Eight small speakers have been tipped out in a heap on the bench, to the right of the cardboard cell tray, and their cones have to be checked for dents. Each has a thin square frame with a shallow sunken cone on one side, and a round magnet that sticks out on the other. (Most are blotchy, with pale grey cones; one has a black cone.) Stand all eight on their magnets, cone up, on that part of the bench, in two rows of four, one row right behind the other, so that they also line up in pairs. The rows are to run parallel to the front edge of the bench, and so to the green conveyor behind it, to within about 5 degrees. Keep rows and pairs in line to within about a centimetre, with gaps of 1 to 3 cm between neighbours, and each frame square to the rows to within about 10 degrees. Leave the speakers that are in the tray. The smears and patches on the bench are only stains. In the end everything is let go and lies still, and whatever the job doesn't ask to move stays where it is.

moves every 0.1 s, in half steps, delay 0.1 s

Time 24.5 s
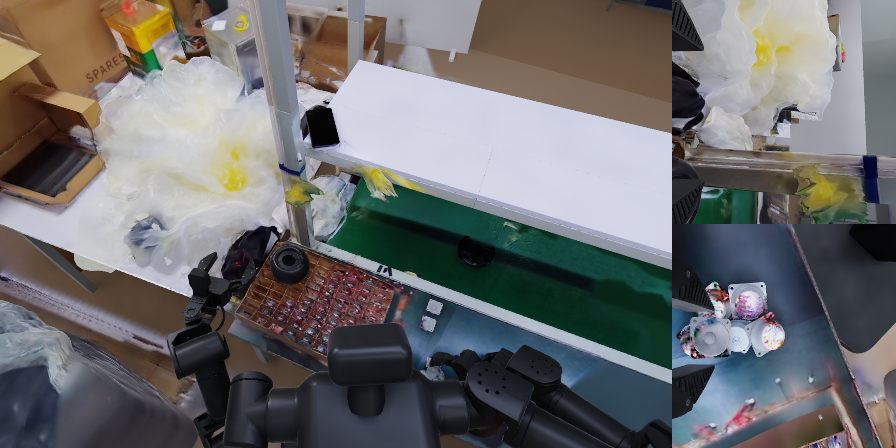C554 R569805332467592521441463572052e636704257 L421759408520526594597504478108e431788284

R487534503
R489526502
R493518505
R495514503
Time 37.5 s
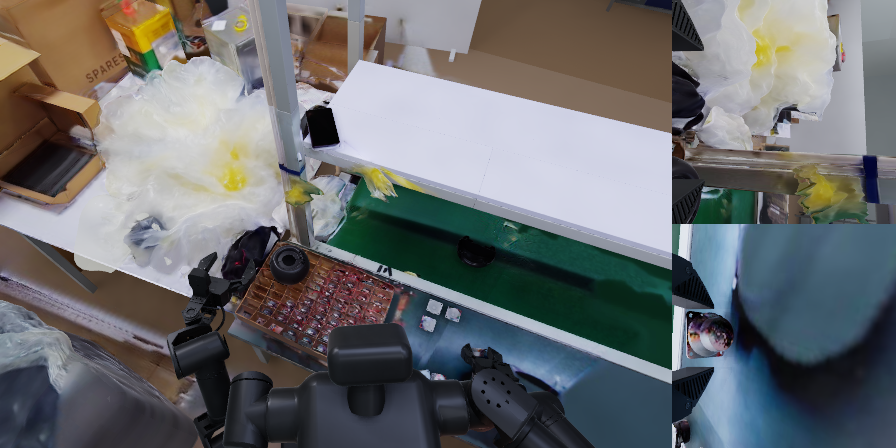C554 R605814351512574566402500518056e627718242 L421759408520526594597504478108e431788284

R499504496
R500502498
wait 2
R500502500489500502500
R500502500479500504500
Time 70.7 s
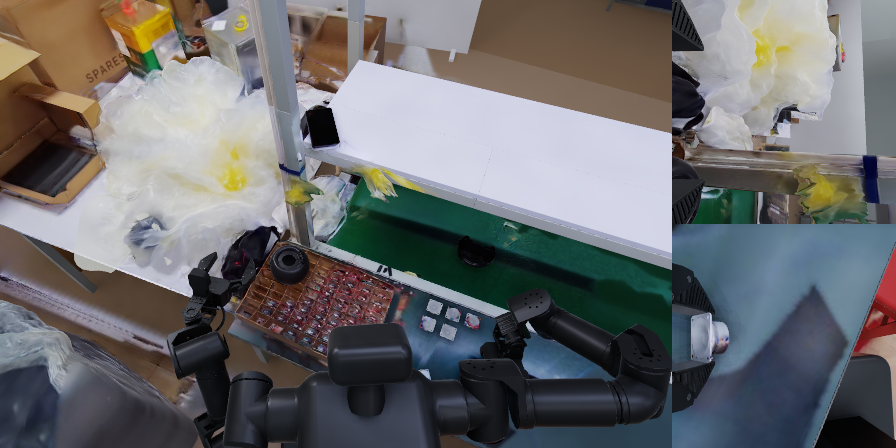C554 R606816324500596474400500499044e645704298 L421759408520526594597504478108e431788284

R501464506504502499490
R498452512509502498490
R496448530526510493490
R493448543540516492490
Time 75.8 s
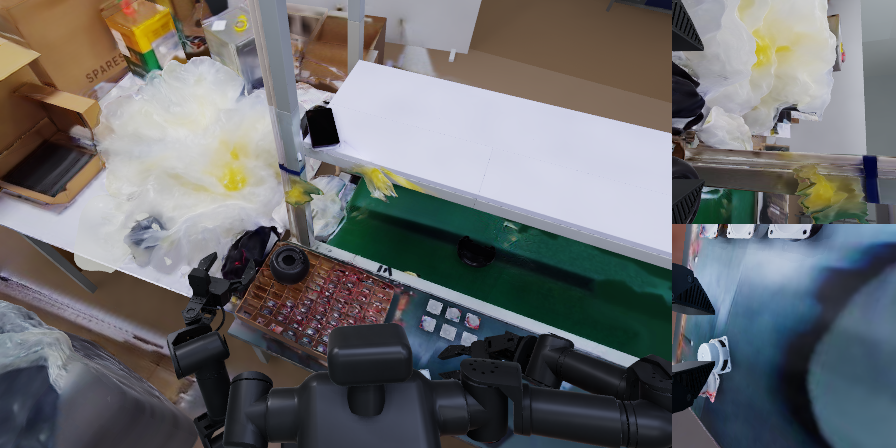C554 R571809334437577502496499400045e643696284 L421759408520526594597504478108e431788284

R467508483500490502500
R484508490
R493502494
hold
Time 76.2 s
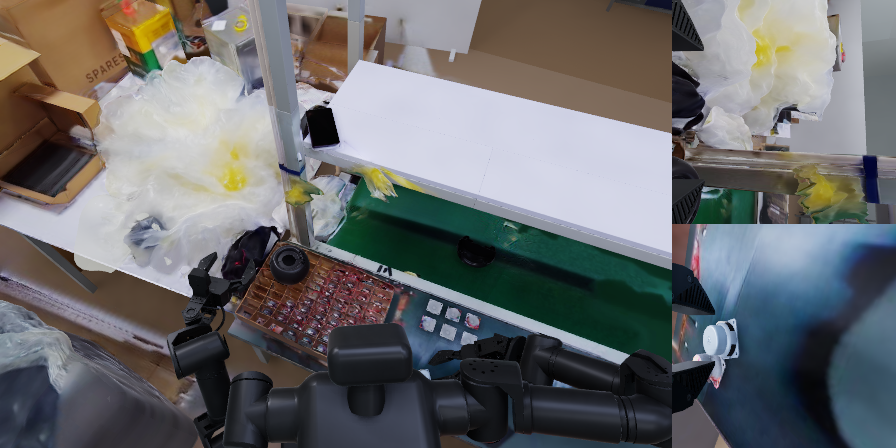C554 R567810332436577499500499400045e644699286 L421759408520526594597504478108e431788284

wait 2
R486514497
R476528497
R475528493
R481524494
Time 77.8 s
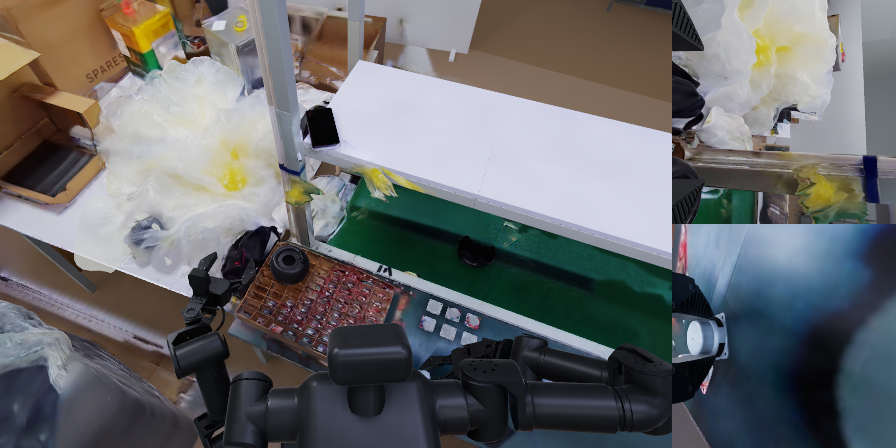C554 R561817331436577498501498400033e645704291 L421759408520526594597504478108e431788284

R514468509499504496490
R516452510497508495490
R528446512487520485490
R542450513475532472490
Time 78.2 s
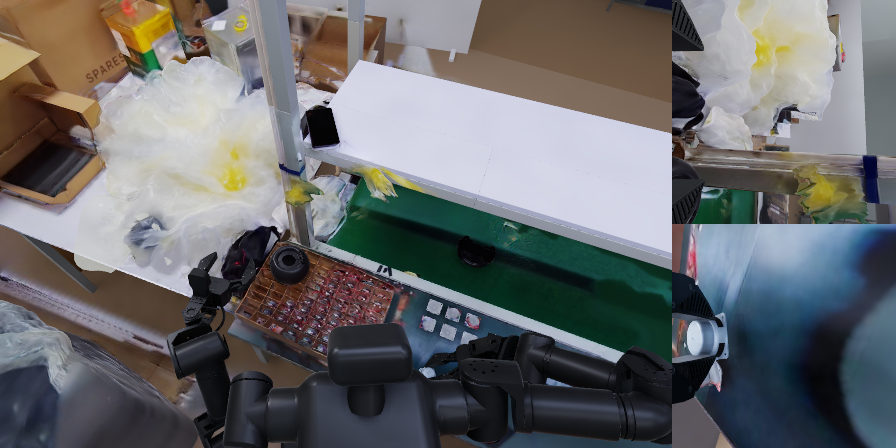C554 R567809332441581498492491401033e644699287 L421759408520526594597504478108e431788284

R532456513479528475490
R524468513486520481490e500490510
R512484511494510489490e499492512
R503494507
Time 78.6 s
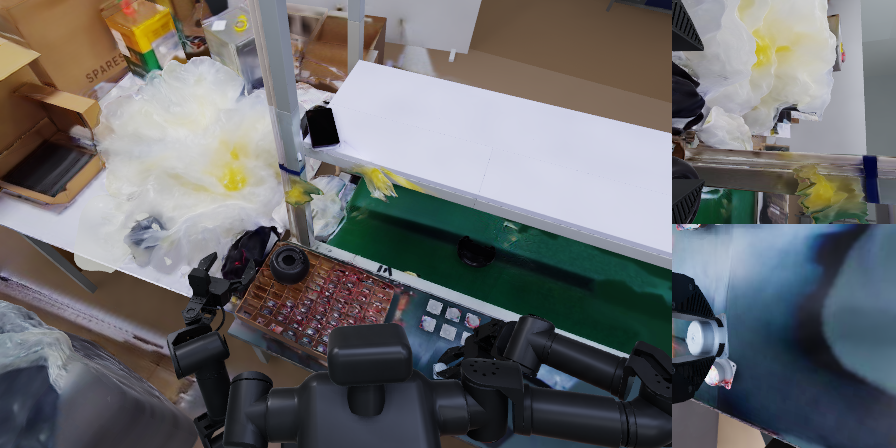C554 R572803334453588496474482405033e644696286 L421759408520526594597504478108e431788284

hold
hold
hold
R511502498491512496490
R523506499482524490490
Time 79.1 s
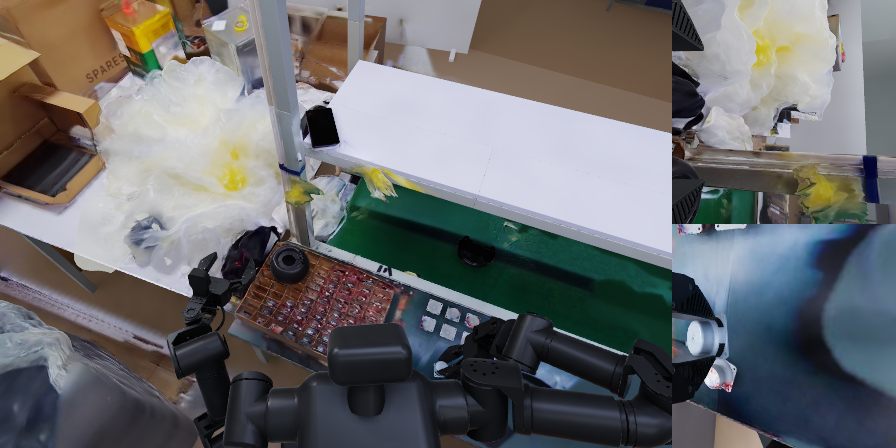C554 R573803333454589494470479407033e644697288 L421759408520526594597504478108e431788284

R529508508475532483490
R529506508472536480490
R526504514472538480490
R528506512470542477490
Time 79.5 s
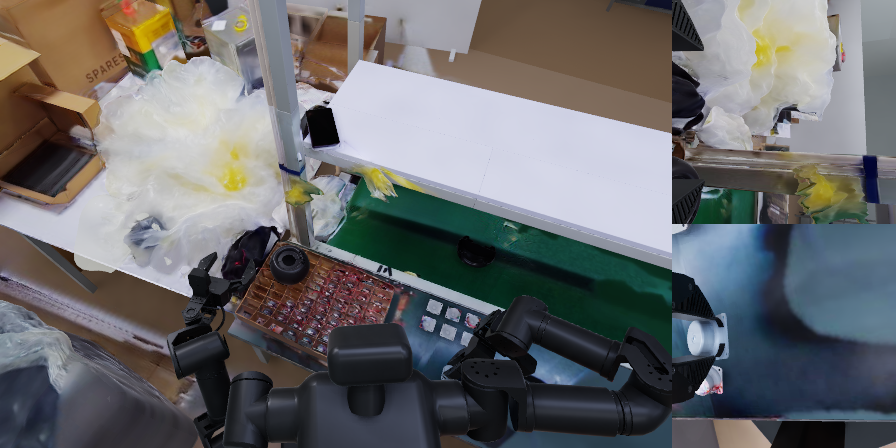C554 R579805332465592485443466425034e645705297 L421759408520526594597504478108e431788284

R528506512468542477490
R528506512468542479490
R529508510469540481490
R530510504469540481490
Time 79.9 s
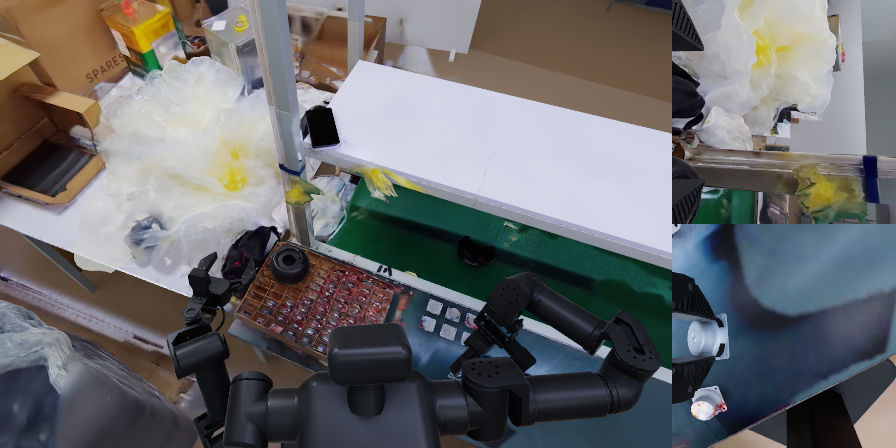C554 R585806333474593473418464455034e644714308 L421759408520526594597504478108e431788284

R531512500467542481490
R531512498464544478490
R531514496464544478490
R532516494464544478490
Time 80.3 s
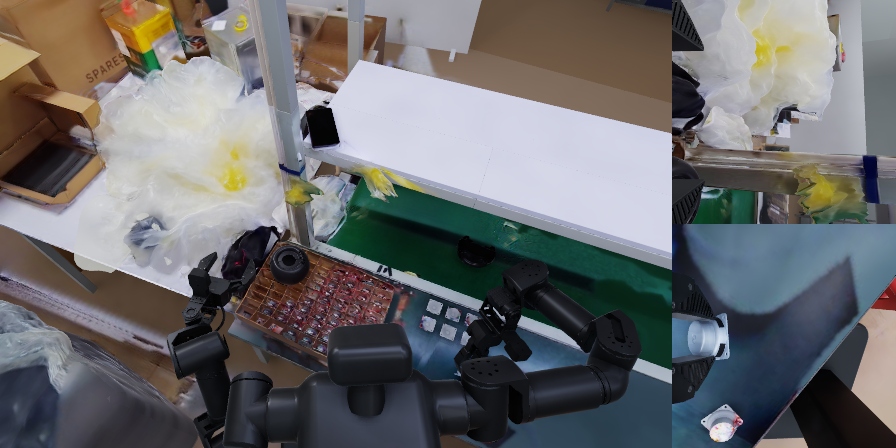C554 R591807334477588458405471491033e642721313 L421759408520526594597504478108e431788284

R533514497464544476490
R531514498464544476490
R529516498468540479490
R529516496471536482490
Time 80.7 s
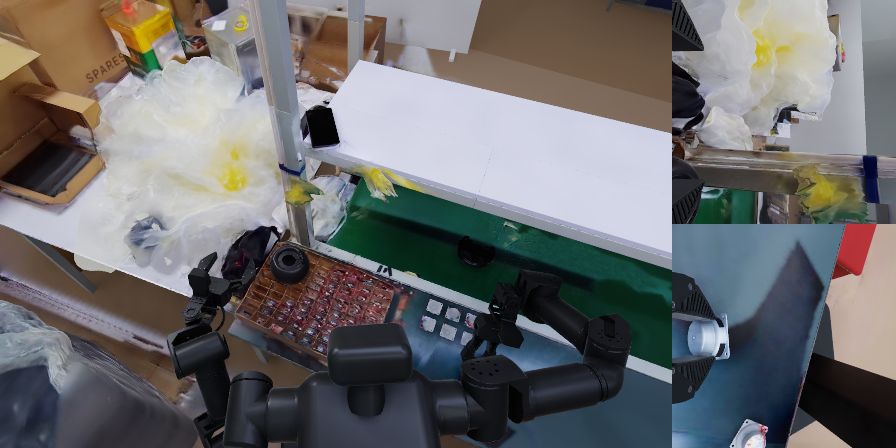C554 R597810334475579444404489527034e641724314 L421759408520526594597504478108e431788284

R523518497480524488490
R517522497489512494490
R509518498496504497490
R505514497
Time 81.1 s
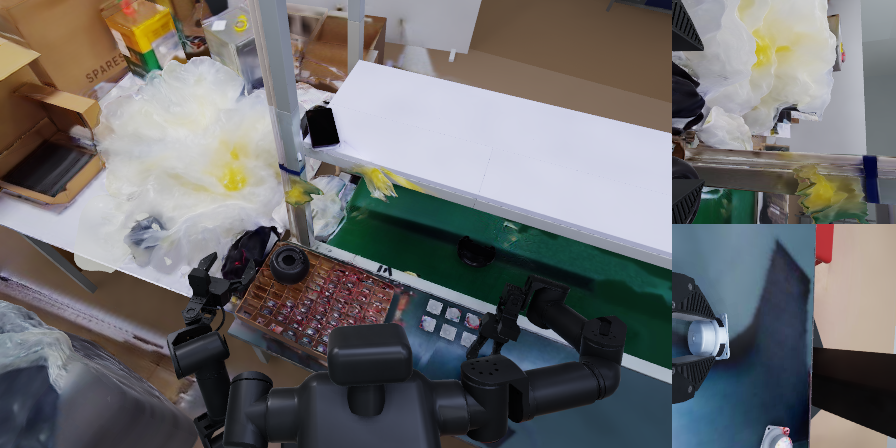C554 R601813333473575440408498539034e641726315 L421759408520526594597504478108e431788284

R502508498500500500524
R500504500498500500524
R500502500498500500519
R500502500500502500508
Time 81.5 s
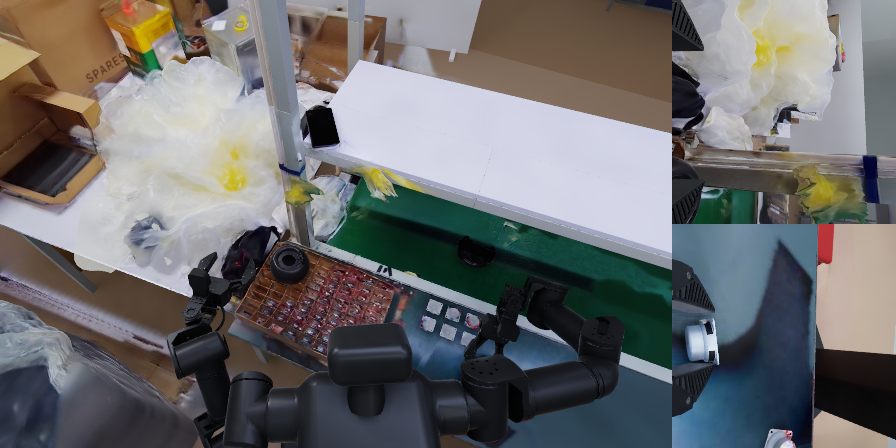C554 R601814333473575440408498538054e640726315 L421759408520526594597504478108e431788284

hold
R504500499
hold
hold
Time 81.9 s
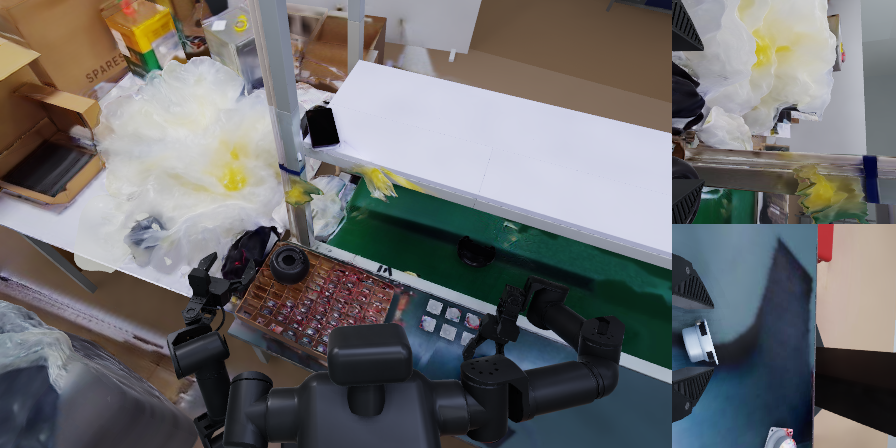C554 R601814333473575440408498539056e641725314 L421759408520526594597504478108e431788284

R505488505505498497500
R508476512511496496500
R504476509526494493500
R500484502537494491500
R499484496545490489500
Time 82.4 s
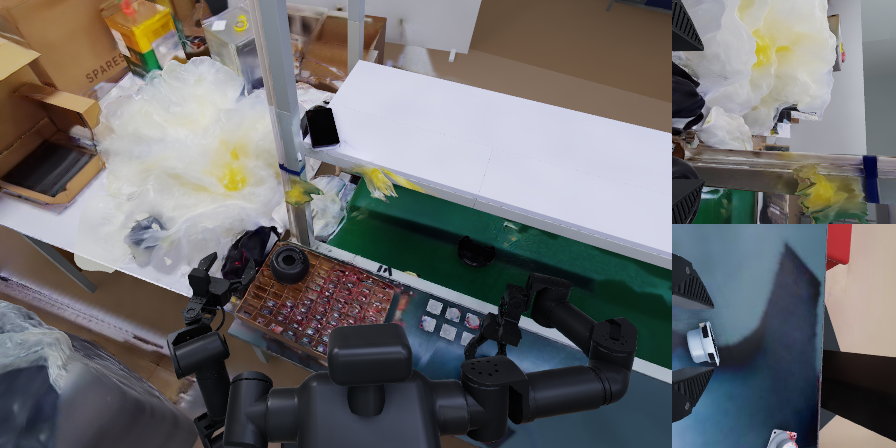C554 R601811334478585453407496536056e643717307 L421759408520526594597504478108e431788284

R498486491550488486500
R494486489552488486500
R493486486551488488500
R492488482551488488500
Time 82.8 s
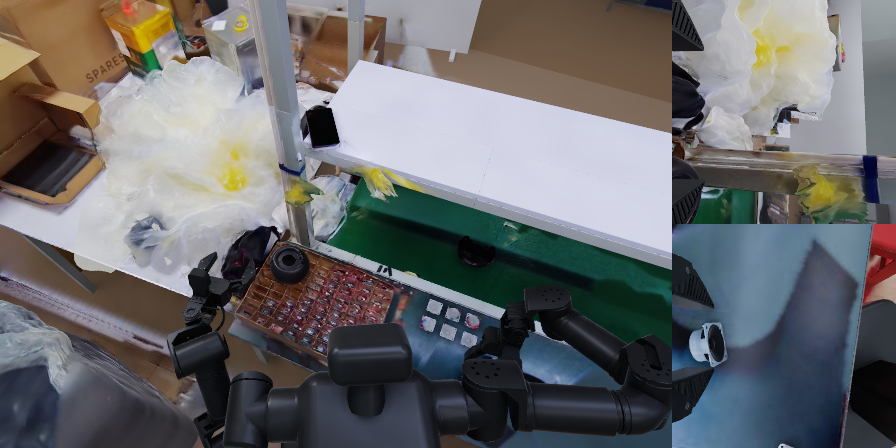C554 R601810333491599488403494525056e644702287 L421759408520526594597504478108e431788284

R490490481552490486500
R486490481550490488500
R484490478547490489500e441452381
R486494481536494493500e446466405
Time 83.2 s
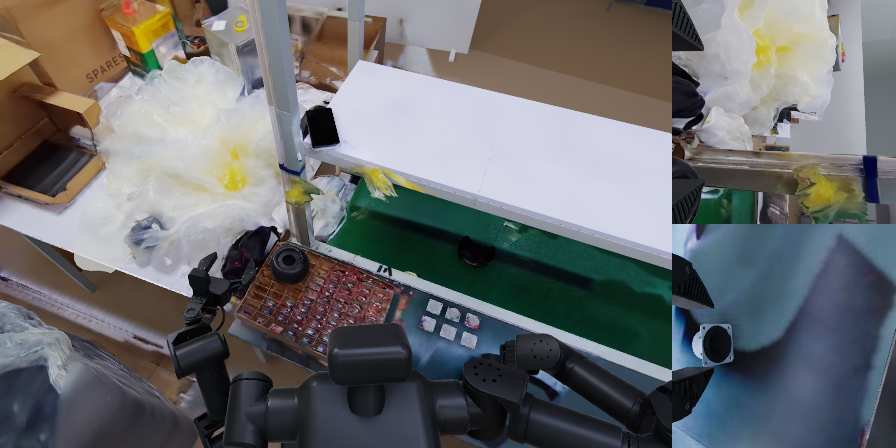C554 R601808332501596527401497514056e637692264 L421759408520526594597504478108e431788284

R486498477526496495500
R490506488517498497500
R488510487510500500500
R493506494
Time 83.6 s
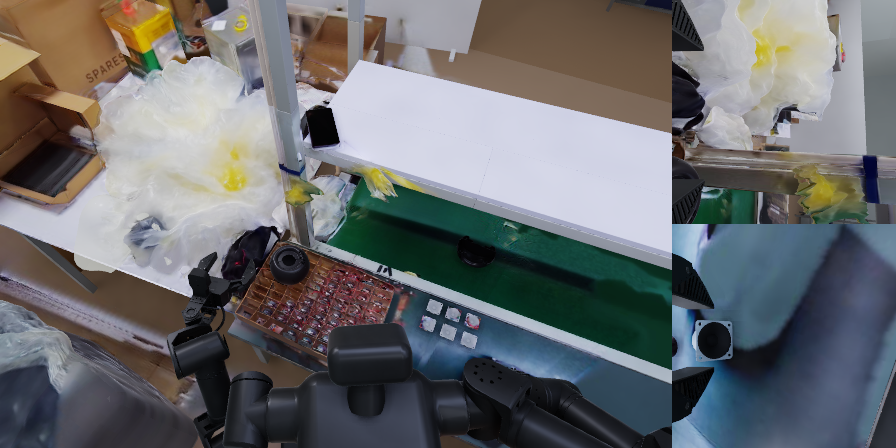C554 R599809329503592540401499511056e629688252 L421759408520526594597504478108e431788284

R495502497
hold
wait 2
R499508506511502498500
R500516508521502496500
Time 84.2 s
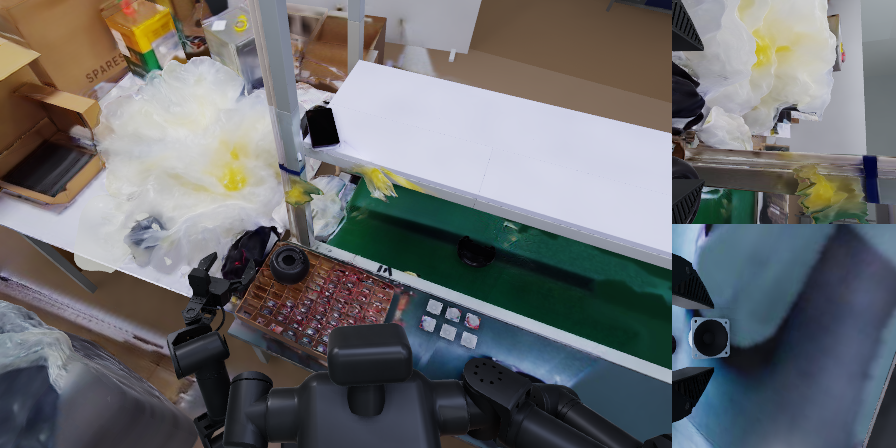C554 R600809330504590544401499511056e627691248 L421759408520526594597504478108e431788284

R495526503529504498500
R497532505538504496500
R494532499533506497500
R495528497529506500500e485550474
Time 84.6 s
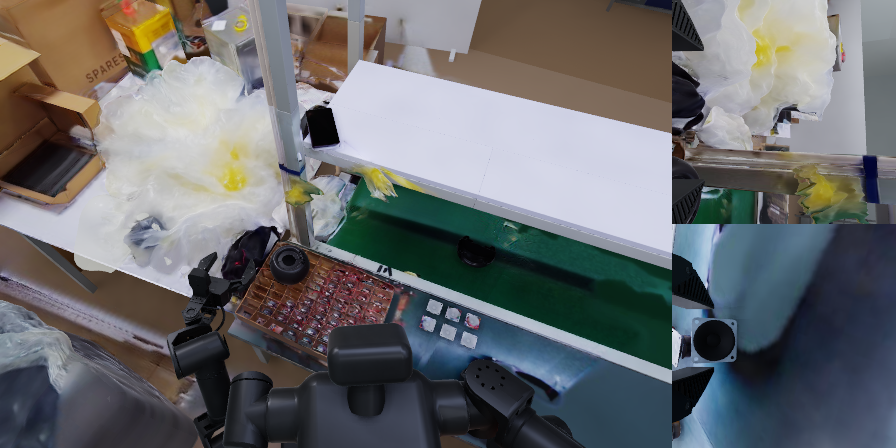C554 R600814332508575565401501512056e623698240 L421759408520526594597504478108e431788284

R498520502516504501500e505532497
R496520497
R499506506500500500477
R500504502500500500477
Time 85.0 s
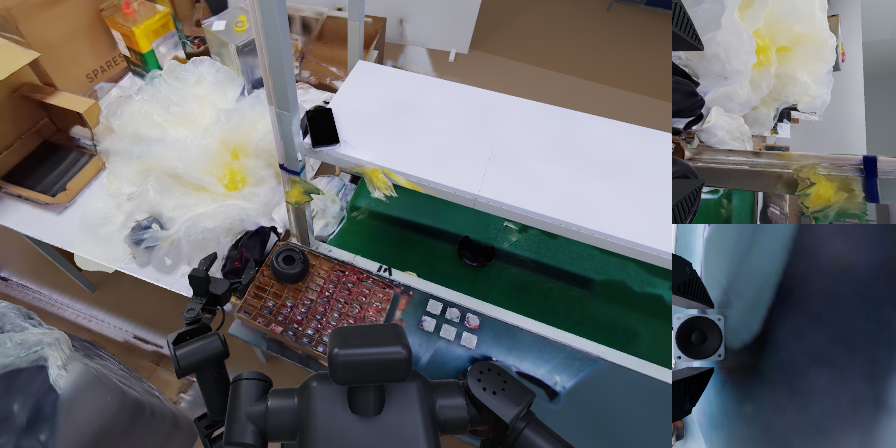C554 R599816333509570570401500513051e622704238 L421759408520526594597504478108e431788284

R500504498500500500483
R501502496498500500490
R501502496498500500490
R501502496498500500490
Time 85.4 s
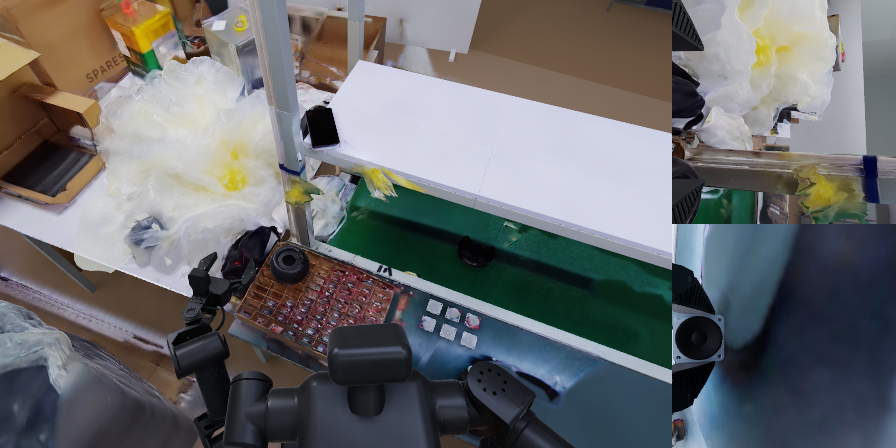C554 R599816333509570570401500514044e622704238 L421759408520526594597504478108e431788284

R500494498
R500486498
R502466502496500501490
R505452503491502502490
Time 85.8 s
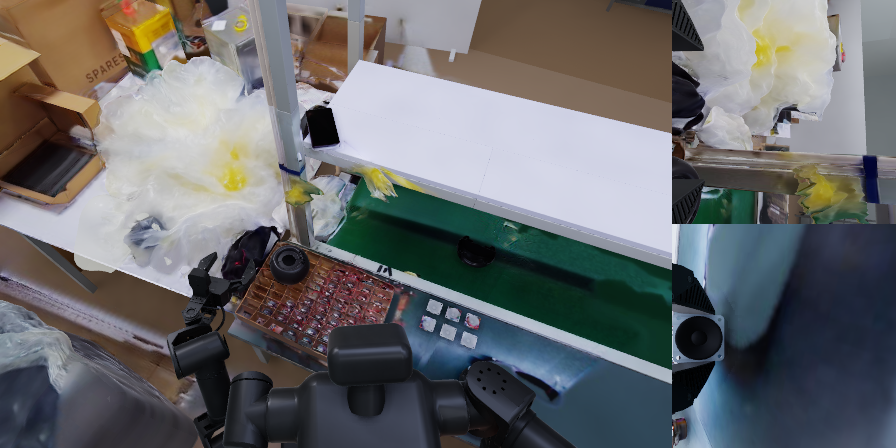C554 R599813333509572569401499514044e623699240 L421759408520526594597504478108e431788284

R512446519472504506490e534416564
R521450529453508511490e554412603
R514452540455502511490e555434608
R510458539459500510490e546454602
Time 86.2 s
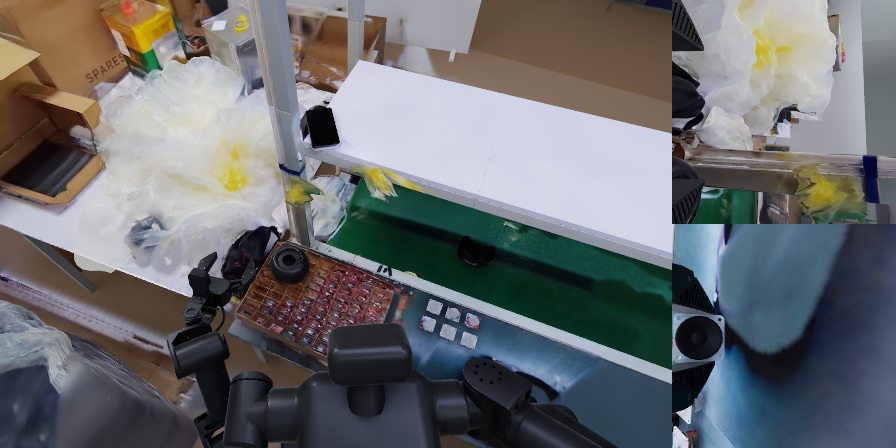C554 R603806335507586550402496522044e628688250 L421759408520526594597504478108e431788284

R506468532474498505490e531474568
R505480526492496500490e514490532
R504494509
hold
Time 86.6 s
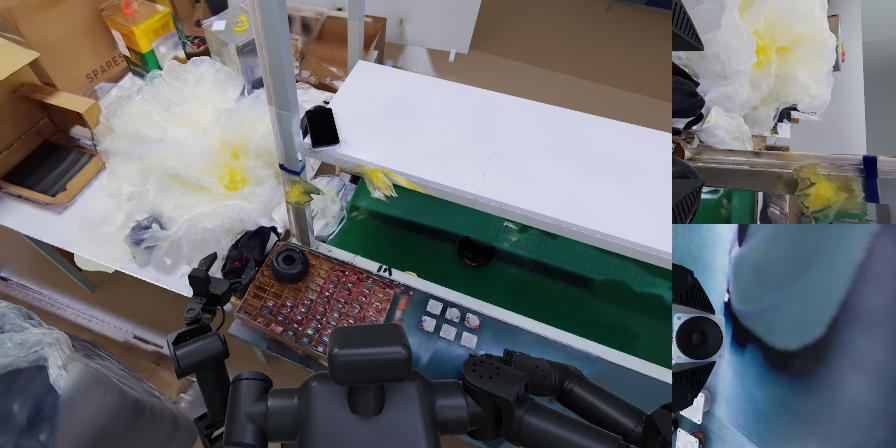C554 R603802340505592540402496521044e632684259 L421759408520526594597504478108e431788284

hold
hold
R508506510496514507490
R514510519491526514490
R522510531490538520490
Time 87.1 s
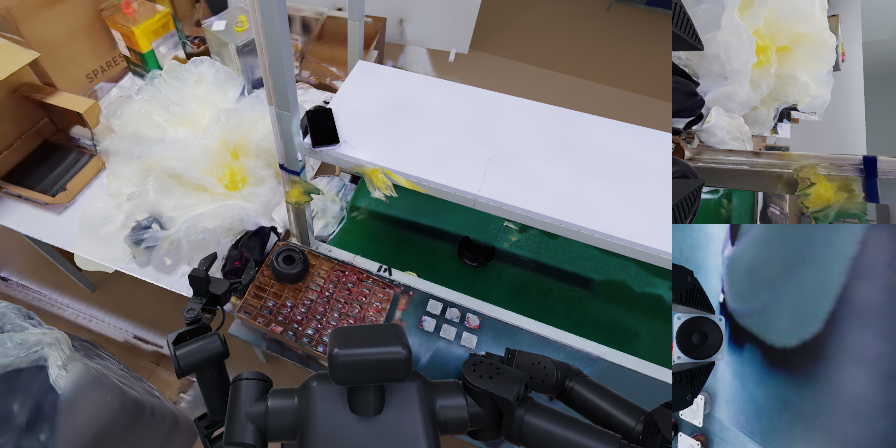C554 R604803340503593536405491531044e634685261 L421759408520526594597504478108e431788284

R523508536489546524490
R523510536487548524490
R521510535486548526490
R521510535486548528490
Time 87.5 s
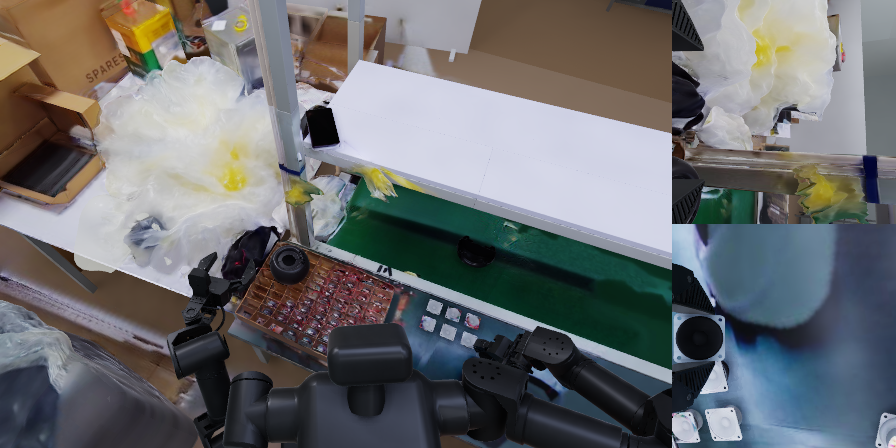C554 R608806346495597526426479564044e638689267 L421759408520526594597504478108e431788284

R526510534486548526490e515512534
R523510536486550526490e513512533
R522514531484550525490
R522514529484548525490
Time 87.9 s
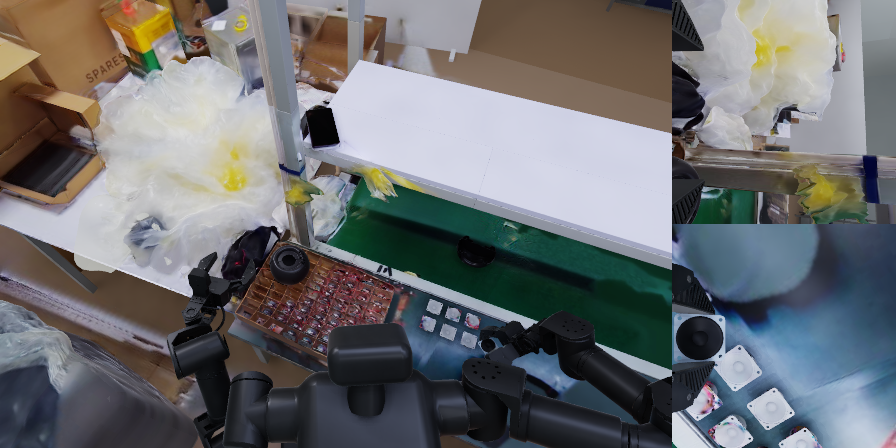C554 R612808353483597519460476588044e641693273 L421759408520526594597504478108e431788284

R522512529484548527490
R522514529484550527490
R522514531484550527490
R521516529484550527490
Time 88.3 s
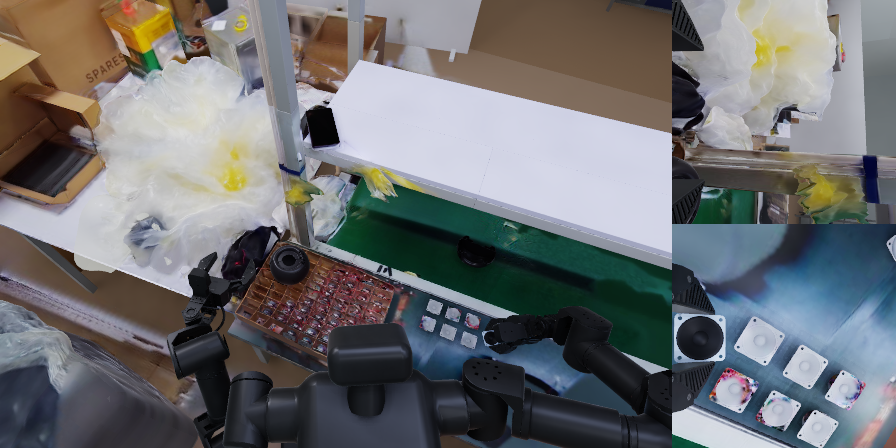C554 R615810359469594516500483599044e643698278 L421759408520526594597504478108e431788284

R522516529484550525490
R519518526487546524490
R517518526487542524490e506514530
R514520519491526514490e504510527
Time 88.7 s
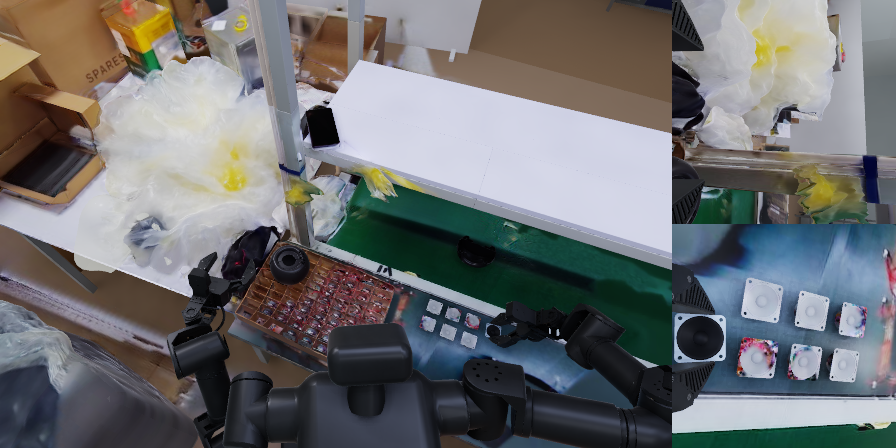C554 R619813365457588520536497593044e644702282 L421759408520526594597504478108e431788284

R514524511495512505490
R505518507497506504490
R502516500
R498508500500500500514
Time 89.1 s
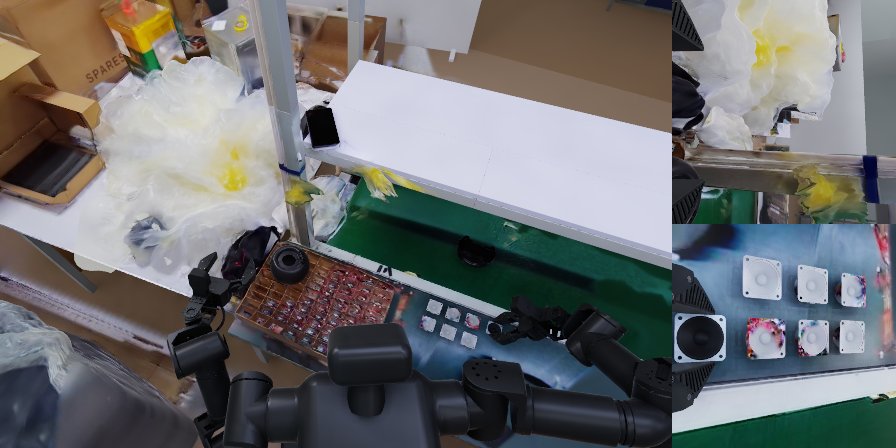C554 R621816367456587520541500591044e645704286 L421759408520526594597504478108e431788284

R498504498500500500509
R498502498500500500506
hold
hold
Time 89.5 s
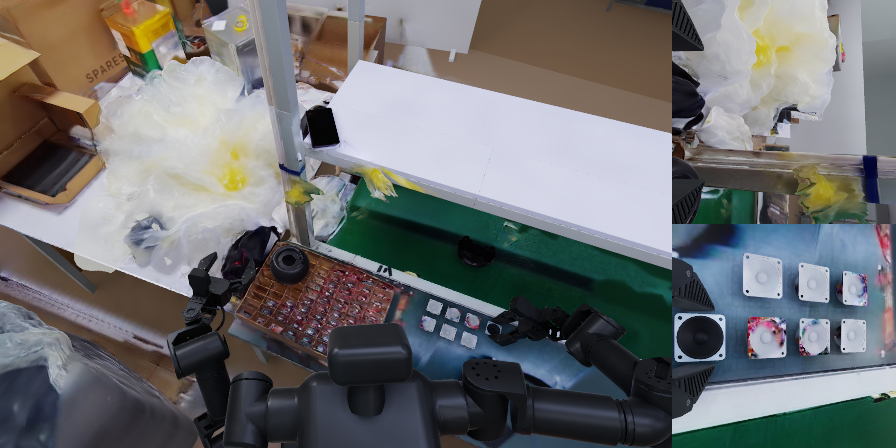C554 R621817367456587521541500591052e645703285 L421759408520526594597504478108e431788284

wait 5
R504484499
R509466498
R481464484502486502500
R449470469501472504500
R422482453499460506500
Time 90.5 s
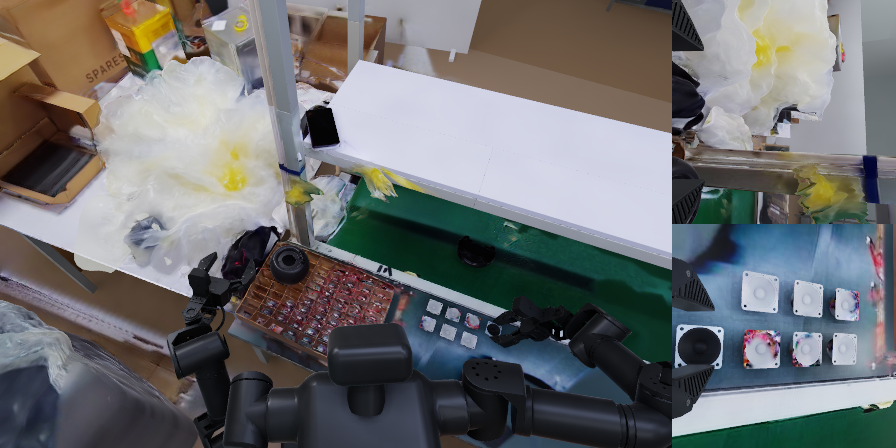C554 R616811362453587515532500595052e644702284 L421759408520526594597504478108e431788284

R409490448498452508500
R401494445498450510500
R399496444498450508500
R400496442498450508500
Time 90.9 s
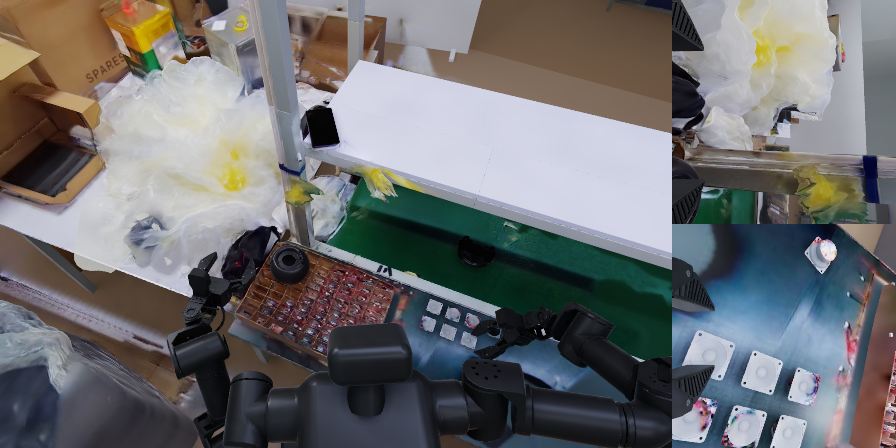C554 R597810350447584496496503600052e645703286 L421759408520526594597504478108e431788284

R397494444498448510500
R401496445498450510500
R401496447498450510500
R403496445498450508500
